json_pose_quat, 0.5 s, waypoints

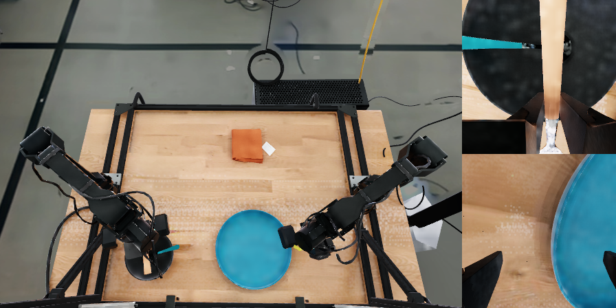R -153 -198 64, -9 32 -94, -25 91 34, 80. L -170 286 115, -18 -2 -98, -25 97 2, 11. Camera -289 10 1029, 41 1 -91, 1 -100 0
{"right": {"position": [-0.153, -0.198, 0.064], "rotation": [0.022, 0.130, -0.977, -0.169], "gripper": 0.080}, "left": {"position": [-0.170, 0.286, 0.115], "rotation": [0.092, 0.127, -0.988, 0.000], "gripper": 0.011}}

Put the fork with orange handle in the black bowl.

{"right": {"position": [-0.149, -0.186, 0.045], "rotation": [0.017, 0.130, -0.977, -0.168], "gripper": 0.032}, "left": {"position": [-0.171, 0.283, 0.100], "rotation": [-0.032, 0.127, -0.991, -0.012], "gripper": 0.000}}
